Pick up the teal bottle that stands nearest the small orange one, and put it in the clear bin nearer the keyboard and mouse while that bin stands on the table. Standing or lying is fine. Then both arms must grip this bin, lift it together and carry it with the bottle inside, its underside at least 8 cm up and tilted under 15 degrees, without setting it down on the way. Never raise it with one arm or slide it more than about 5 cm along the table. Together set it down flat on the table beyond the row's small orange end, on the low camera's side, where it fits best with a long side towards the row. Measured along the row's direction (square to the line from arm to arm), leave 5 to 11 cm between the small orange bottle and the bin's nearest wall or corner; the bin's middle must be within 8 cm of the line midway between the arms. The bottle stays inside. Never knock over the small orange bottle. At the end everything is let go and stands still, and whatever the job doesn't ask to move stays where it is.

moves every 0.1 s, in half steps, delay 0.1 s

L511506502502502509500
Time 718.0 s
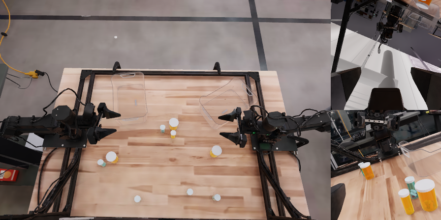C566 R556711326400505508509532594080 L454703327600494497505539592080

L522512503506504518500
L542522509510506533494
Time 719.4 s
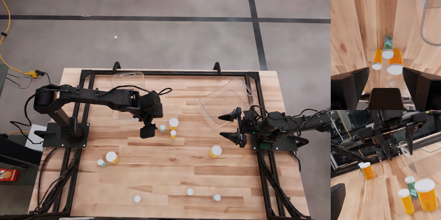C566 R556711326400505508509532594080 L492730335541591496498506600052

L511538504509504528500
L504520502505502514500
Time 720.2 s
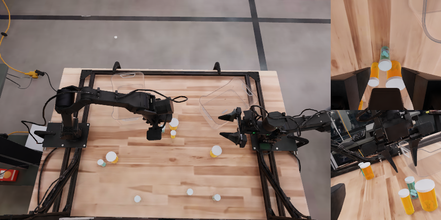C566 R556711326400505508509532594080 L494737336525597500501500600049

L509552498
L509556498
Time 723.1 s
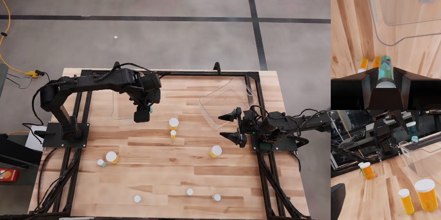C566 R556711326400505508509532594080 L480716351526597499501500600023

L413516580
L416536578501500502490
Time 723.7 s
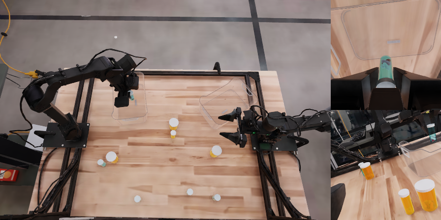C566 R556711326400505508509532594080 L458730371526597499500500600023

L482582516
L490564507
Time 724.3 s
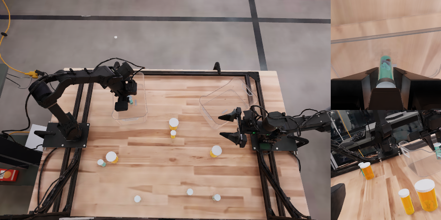C566 R556711326400505508509532594080 L454748374526597499501500600023

hold
hold
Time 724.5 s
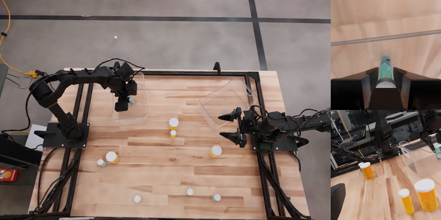C566 R556711326400505508509532594080 L454749374526597499501501600023

R480502503504498495500 L500500500500500500522
R460502507507498492500 L500500500500500500522
R431500511510494487494 L500500500500500500519
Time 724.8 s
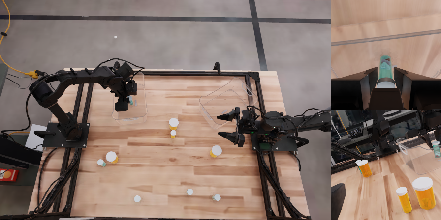C566 R554711327401508508510531595080 L454749374526597499501501600032

R448502507509496488494
R433500507510494487500
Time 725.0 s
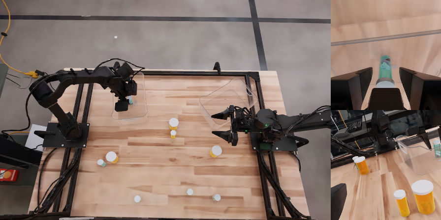C566 R547711328401512506510527596077 L454749374526597499501501600043

R405510516516492478493 L497486500
R377502522520490477494 L497472500
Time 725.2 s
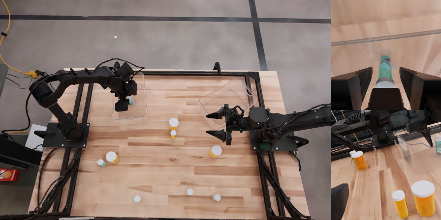C566 R540713329402519505510523597074 L454748374526597499501501600043

R373508520521490474491 L497450500
R373508520520492473494 L496434501
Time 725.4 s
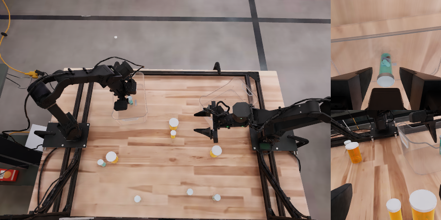C566 R528714331404528503508515599068 L454745374526597499501501600043

R377508522520490473491 L494428515498498501500
R377506519520490473494 L489432526495496504500
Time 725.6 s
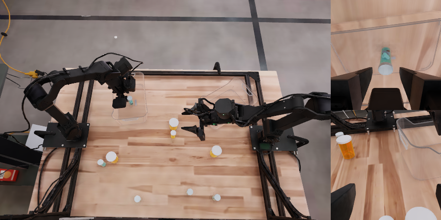C566 R515715333407537502506508600063 L453738375526597499500501600043

R376506521520490473491 L487450550495492504500
R376506521520490473494 L485466566494490505500
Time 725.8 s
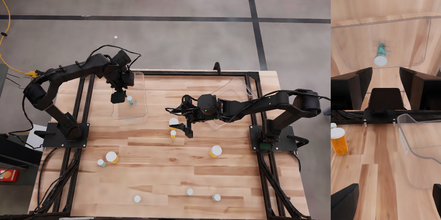C566 R502716335411545501502501600058 L452732378525597498498503600043

R377510522521490472491 L484478582492490506500
R378512524521492472494 L484484592492490506500
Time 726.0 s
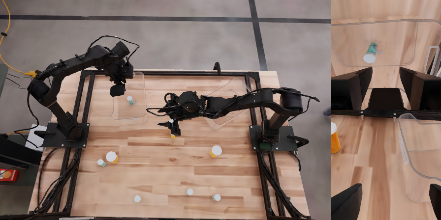C566 R490717337416554501498494600052 L451729386523597496495505600043

R387520522519492476492 L485488586492490506500
R396528521518492477495 L486490575494492505500
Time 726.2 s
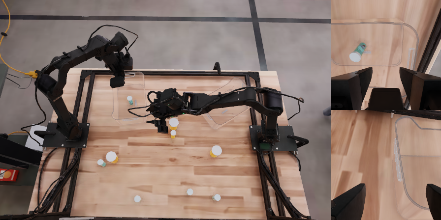C566 R478719340421562503494488599047 L449727395521598494491508599043

R428534517514494482495 L491492554495494504500
R455534514510496487500 L493494540497496502500
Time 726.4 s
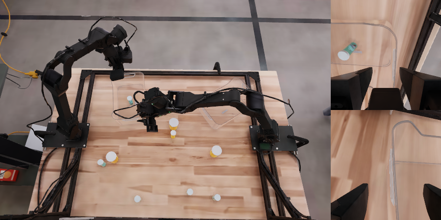C566 R468722342426567504490483598043 L448727402520598493488510599043

R481522504505498494500 L496498521
R494508502 L498500507
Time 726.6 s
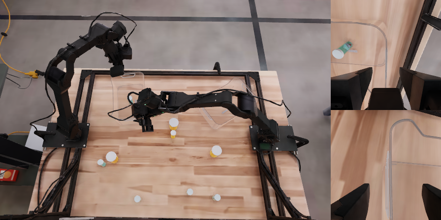C566 R465726343428570505488480597042 L447726405519598492486511598043

hold
hold
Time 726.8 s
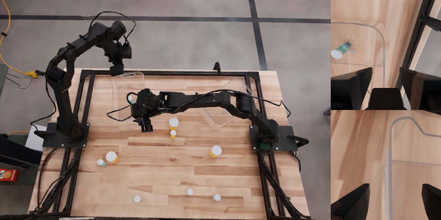C566 R464726343429570506488480597041 L447726406519598492486511598043

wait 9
R490516497 L500518503
R480532500 L500536503
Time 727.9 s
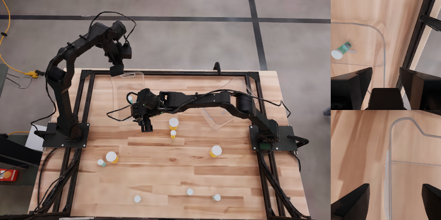C566 R464726343429570506488480597041 L447727405519598492486511598043

R474550502 L501552502
R475558506 L502560499
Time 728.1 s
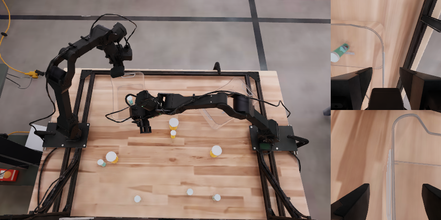C566 R462731343429570506488480597041 L447731406519598492487511598043

R479550508 L503554498
R483540508 L505542496
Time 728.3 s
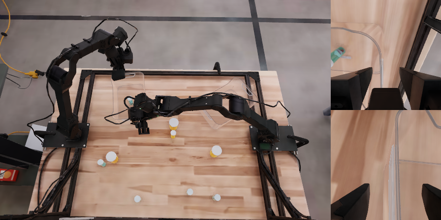C566 R460737343429570506488480597041 L447737405519598492487511599043

R491520502500498500475 L503520498500498500460
R497508500500498500475 L500506500500498500460
